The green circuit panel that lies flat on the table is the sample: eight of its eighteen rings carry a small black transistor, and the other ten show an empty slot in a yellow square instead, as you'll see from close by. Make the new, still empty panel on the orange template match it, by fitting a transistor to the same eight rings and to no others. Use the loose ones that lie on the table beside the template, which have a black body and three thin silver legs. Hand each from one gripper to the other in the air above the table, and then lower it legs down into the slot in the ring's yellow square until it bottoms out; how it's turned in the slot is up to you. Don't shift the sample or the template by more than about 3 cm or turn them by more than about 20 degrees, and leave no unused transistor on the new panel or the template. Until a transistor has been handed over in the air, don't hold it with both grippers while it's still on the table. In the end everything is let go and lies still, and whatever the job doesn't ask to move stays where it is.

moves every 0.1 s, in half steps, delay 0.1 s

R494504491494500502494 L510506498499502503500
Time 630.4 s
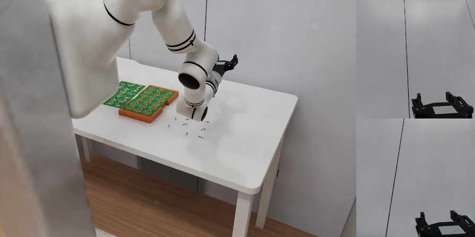C532 R544613537540488591589483459061e513579431 L430601593551476583586503449062e383576498

R491510482489500504494 L520514496497506503500
R480522456474500517488 L552534485492514512500
R470532437461500522488 L577550478488520518500
R450538414449500529488 L609566454487530527500e471484525
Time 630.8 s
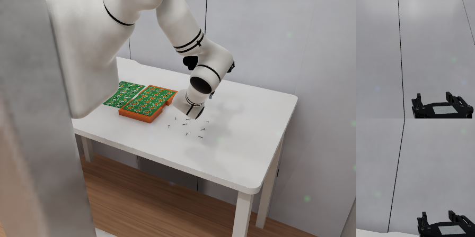C532 R541618531541505591590482461049e520576421 L440608590559484579581506441062e382575500

R437544398439500535488 L619572441488538535500e471480529
R425546390434498540488 L624576411491546542500
R419544390432498540488 L621576393497550546500
R426540396437498536488 L604568374505556545500
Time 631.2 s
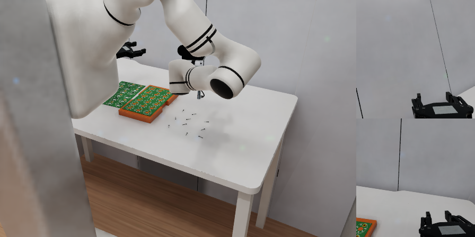C532 R529630510535555576593487466034e530569408 L465624572581510557554522419062e378571505

R435540403439498531488 L589558367512556547500
R443542407438500527488 L566550364521558546500e477470529
R447540411440500527488 L547542365528560543500e480472525
R450540419441500526488 L515542376539558543494
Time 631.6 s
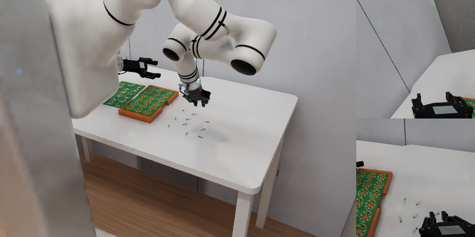C532 R513642485515592537596496471015e538559419 L481636540592535520501548412062e375564513

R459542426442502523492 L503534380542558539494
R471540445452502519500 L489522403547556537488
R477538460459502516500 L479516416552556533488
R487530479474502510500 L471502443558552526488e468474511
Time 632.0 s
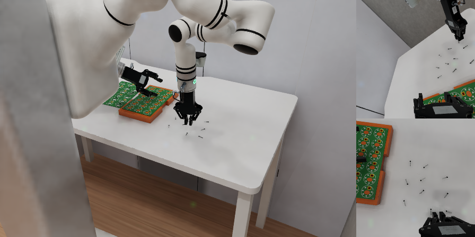C532 R507650474503600506596499472010e539555429 L480641520585552501459567438049e372558517

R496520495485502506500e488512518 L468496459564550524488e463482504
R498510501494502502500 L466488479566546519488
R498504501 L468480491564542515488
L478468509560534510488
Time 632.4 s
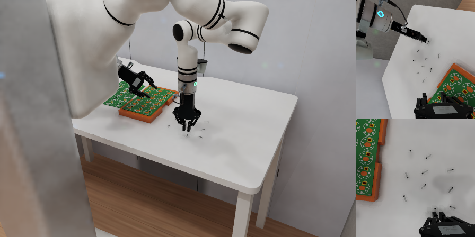C532 R506652473500600500596500471010e538556432 L475637514577563500437577491033e367554518

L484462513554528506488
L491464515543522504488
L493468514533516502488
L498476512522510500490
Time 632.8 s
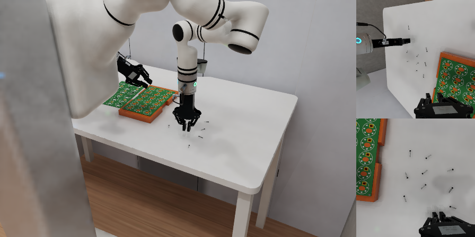C532 R506652473500600500596500471010e538556432 L473630516576564507436572526017e363552518

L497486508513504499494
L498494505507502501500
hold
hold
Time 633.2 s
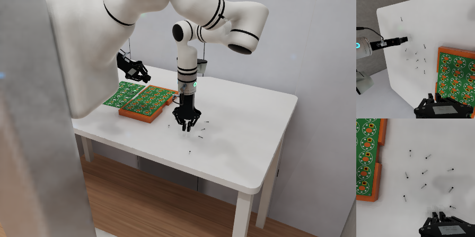C532 R506652473500600500596500471010e538557432 L473628517576564509437571532011e362551518

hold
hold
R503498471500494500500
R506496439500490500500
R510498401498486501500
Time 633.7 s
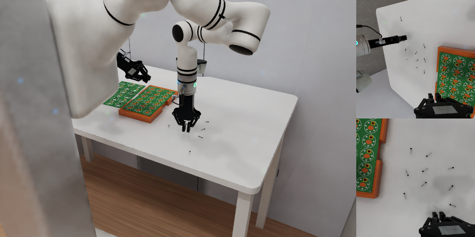C532 R507652466500600500597500476010e540555425 L473628517576564509437571532011e362551518

R512498385500482500500
R510510401498484501500
R507520431498488501500
R505514470500494500500
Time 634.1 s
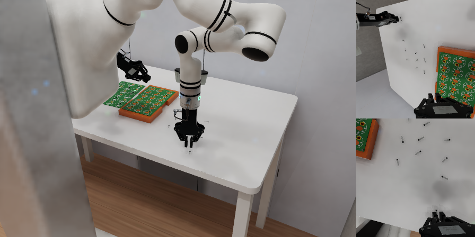C532 R508654450500600500599500486010e542553414 L473628517576564509437571532011e362551518

R502504484
hold
hold
hold
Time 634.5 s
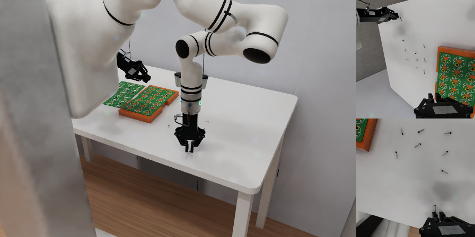C532 R508654448500600500599500486010e542554412 L473628517576564509437571532011e362551518

R501510502
R499520503
R497520499
R497516499
R497512499
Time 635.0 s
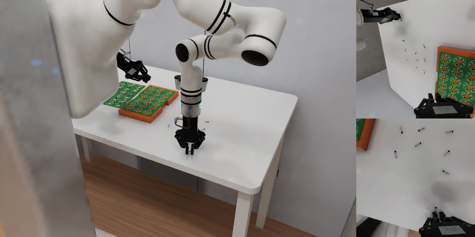C532 R508657449500600500599500486010e541555412 L473628517576564509437571532011e362551518

R497510499
R497508499
R500508500
R500506500
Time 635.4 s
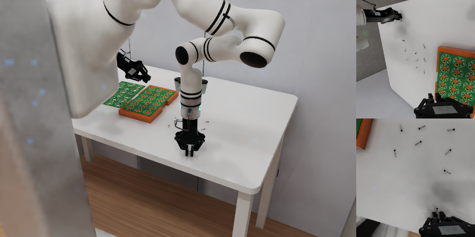C532 R508659449500600500599500486010e541556412 L473628517576564509437571532011e362551518

R499504498
R497504499500500500495
R497504499500500500495
R497502499500500500495
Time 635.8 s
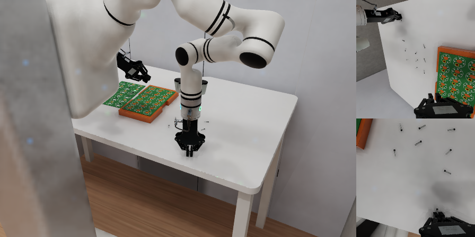C532 R508659448500600500599500487002e541556411 L473628517576564509437571532011e362551518

hold
hold
hold
R496490506503494503504 L518506491
R496478512509486505500 L536512481
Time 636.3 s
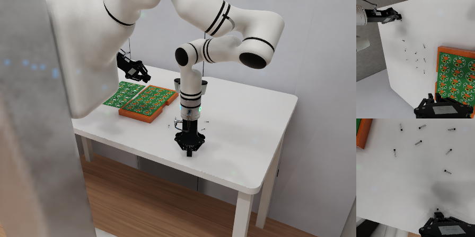C532 R507659449499600501599501488002e542554411 L473629517576565510436570532011e364553518

R492466549522468511500 L563518468
R485460581530454516500 L576522463
R481462607538444519500 L566520465
R483466619540442518500 L548518470
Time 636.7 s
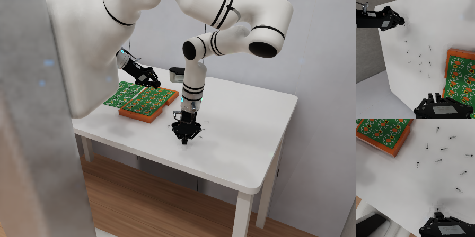C532 R502652463484597518597512523002e545547412 L485633511576565509436570532011e372559516

R487472622540442518500 L524510486
R486472626542442518500 L512500493
R499482615536452514500 L504498500
R496486588527468513500 L504498500
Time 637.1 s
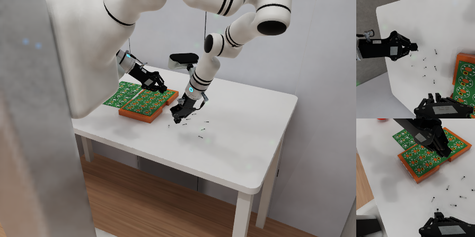C532 R498647483463588530577512563002e546543419 L487635509576564509436570532011e376561515

R484482595529462519500e471572518
R486490562519474514500
R482490557517476515500
R476488564525460514500
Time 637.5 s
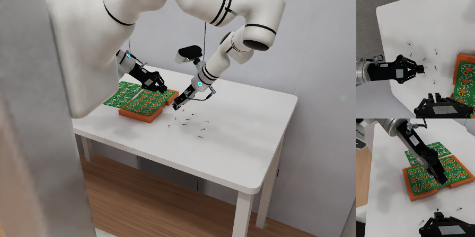C532 R495644497447578532558506581002e542552424 L488635509576564509436570532011e376561515

R482486561520472513500
R482490535509484511500
R490496513504492505500
R497496510
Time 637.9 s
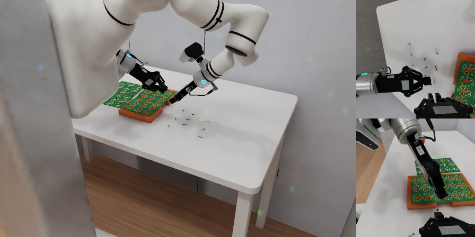C532 R492642505437571531544500590002e537558433 L488635509576564509437570532011e376562515

hold
hold
hold
L503506497
L505514491
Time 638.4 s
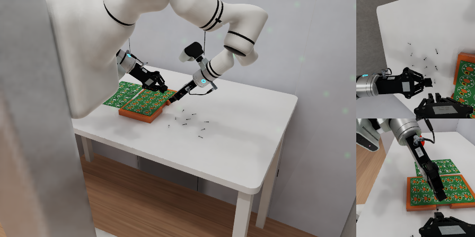C532 R492642505437571532545500590002e536558433 L488635509576564510436570532011e377563514

L510518487
L514520486
L514516488
L513514488
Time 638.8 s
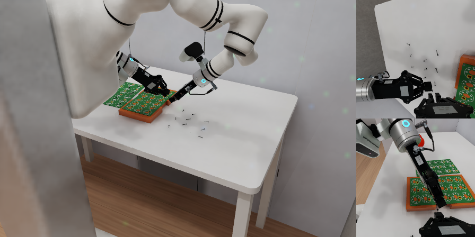C532 R492642505437571532545500590002e536558433 L490638508576564510436570531011e379565512

L508508493
L506504493
L502502495499500498495
L501500497499500498495
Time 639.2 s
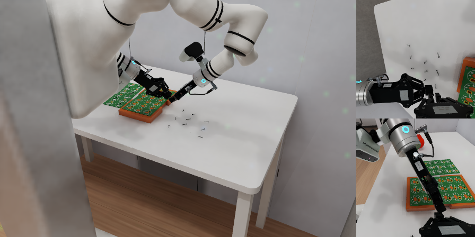C532 R492642505437571532545500590002e536558433 L492640507576564510437571531008e380566511

L499502498500500500495
hold
hold
hold
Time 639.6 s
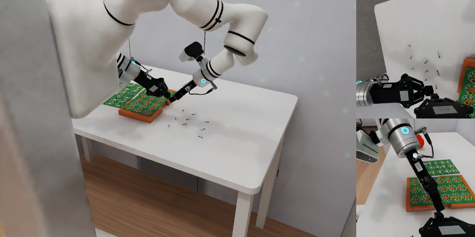C532 R492642505437571532545500589002e536558433 L492640507576564510437571531001e380566511

hold
R500500500500500500514
R500500500500500500508
R516500485494502491505 L490496513506500515500
R532498472489504483500 L481492527514500529500
R554508437480506467500 L482496561525502546500
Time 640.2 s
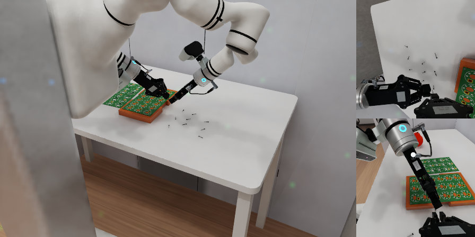C532 R495642503441575530547501588010e539553432 L489640509569571512430563533001e388560514

R572520411473508455500 L481508581533502560500
R575526397473506448500 L489512591539500564500
R574526401473506448500e521436498 L496520575536502563500
R565528405472506451500e506464515 L502526536524502549500
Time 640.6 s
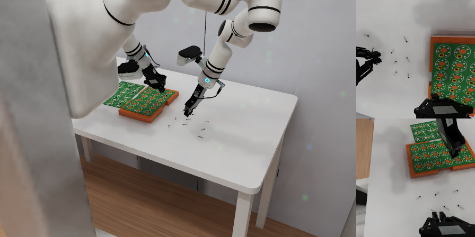C532 R511648484474595516556502583010e545541429 L484645527532589532411516543001e411547515

R558532408471506454500 L507524506515500533500
R535528436478502468500 L505522491507500517500
R514524464485498480500 L504514490
R500514485494498491500 L502506495
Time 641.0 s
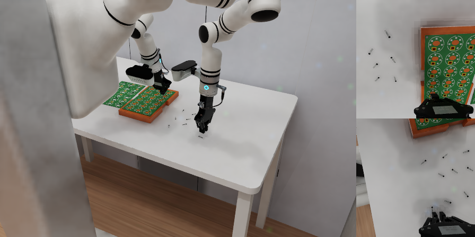C532 R521654471500600501561500580010e545539433 L485649528519591538410500544001e425546505

R494506491e497514497
R496500495e500510494
R495502493
R496502495
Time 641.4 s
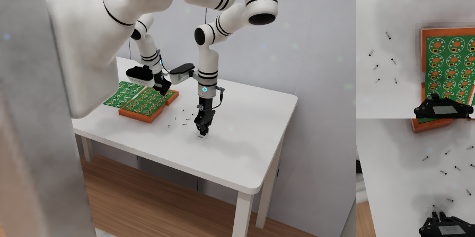C532 R521654471500600501560499580010e544540434 L485649528518591538410500544001e425546505

R497502497
R497502497
R497500497
R497500497
R497500497
R497502497
R497502497
R497502497
R497500497
hold
R497510497 L498504501
R497522497498498501500 L496508500
R499522496 L495508498
R499518496 L497504497
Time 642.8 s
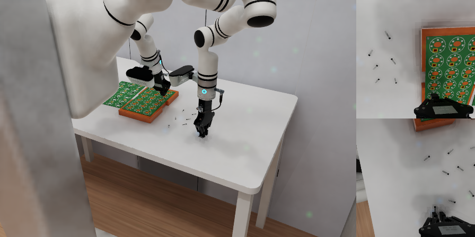C532 R520657471500600500559500581010e544543433 L485649528519590538410500544001e425546505

R497512497e496522491
R497510497e496522489
R496510495
R499508496
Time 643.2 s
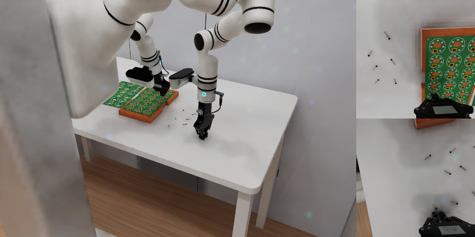C532 R520658471500600500559500581010e543545433 L485649528519590538410500544001e425547505

R499506498 L498504501
R497506499 L498506501e495514498
R497504497500500500495 L500506500e495514498
R497504497500500500495 L496508500
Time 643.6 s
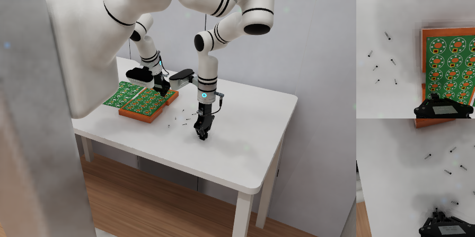C532 R521659471500600500559500580006e543545433 L485650528519590538410500544001e424548505

R496504495500500500495 L498504501
R497502497
R497502497
R497502497
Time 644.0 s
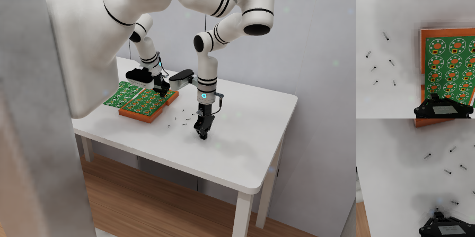C532 R521659471501600501559499580001e543546432 L484651528519590539410500544001e424549504

R497502497498498501504
R497502497
R496502495
R496502495
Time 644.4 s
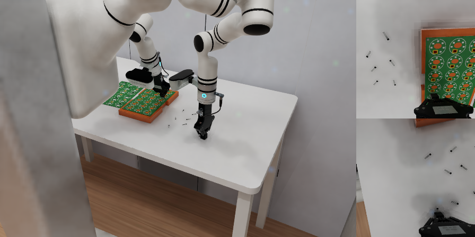C532 R521659471500600500559499581001e543545432 L484651528519590538410500544001e424549504

R497502497
R497502497
R497502497
R497502497
R497502497
R488484507504498509500 L500504500
R481468516509496518500 L500510500
R465454557522494532500 L499512498
R446450584528492543500 L497510499
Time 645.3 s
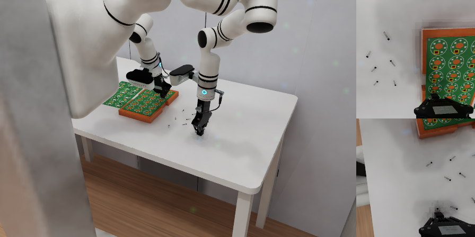C532 R514654475486599506554503584001e544545430 L485652528519591538410500543001e424549504

R437454605532496547500 L498504501500500500507
R434462604531494550500 L499500503500500500507
R430470599529494551500 L499492503501500502506
R430474593526496550500 L499484503
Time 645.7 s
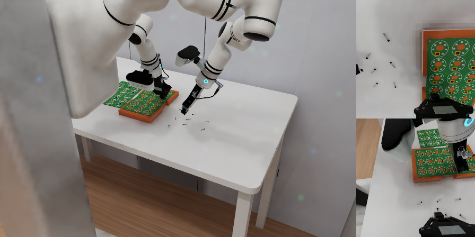C532 R500645496452584525546500589001e542550428 L484652527518591538410500543004e423549505

R447482562517498536500 L500466500494500485506
R463488536510500524500 L500456496488500470506
R483494516504498511500 L494444485479500454500
R493498505 L498438462472500440500
